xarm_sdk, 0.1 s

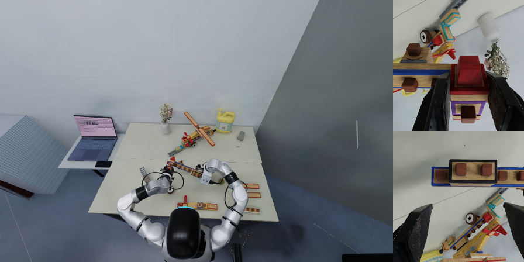R 343 -63 223, 25 33 -91, 16 91 37, 68. L 367 142 209, 87 2 -49, 19 91 37, 31. Camera -57 -44 1066, 65 2 -76, 3 -100 -1
right.set_servo_cartesian([342.6, -63.2, 222.8, 157.6, 10.0, 165.9])
right.set_gripper_position(702)
left.set_servo_cartesian([366.9, 142.3, 209.4, 142.9, 52.2, 137.6])
left.set_gripper_position(321)

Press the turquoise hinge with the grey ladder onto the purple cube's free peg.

right.set_servo_cartesian([340.2, -58.9, 227.7, 156.3, 10.0, 166.3])
right.set_gripper_position(712)
left.set_servo_cartesian([368.5, 137.5, 223.6, 135.8, 55.7, 130.9])
left.set_gripper_position(0)
